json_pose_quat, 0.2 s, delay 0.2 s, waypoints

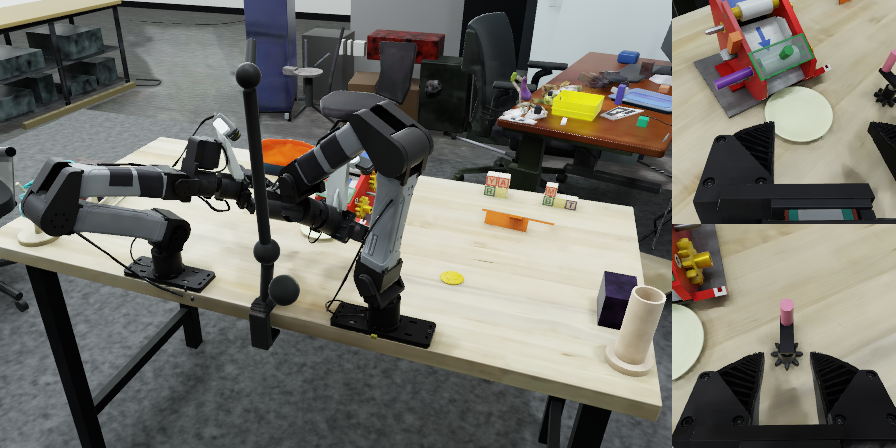R 201 -129 85, 75 -35 -57, -42 -91 1, 44. L 227 78 131, 68 -66 -32, -70 -72 2, 93. Camera -879 -484 740, 81 31 -49, 36 -93 0
{"right": {"position": [0.201, -0.129, 0.085], "rotation": [0.102, 0.865, -0.186, 0.454], "gripper": 0.044}, "left": {"position": [0.227, 0.078, 0.131], "rotation": [0.226, 0.754, -0.301, 0.538], "gripper": 0.093}}

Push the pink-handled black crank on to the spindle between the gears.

{"right": {"position": [0.219, -0.139, 0.050], "rotation": [0.099, 0.864, -0.192, 0.454], "gripper": 0.043}, "left": {"position": [0.228, 0.077, 0.131], "rotation": [0.223, 0.756, -0.301, 0.537]}}
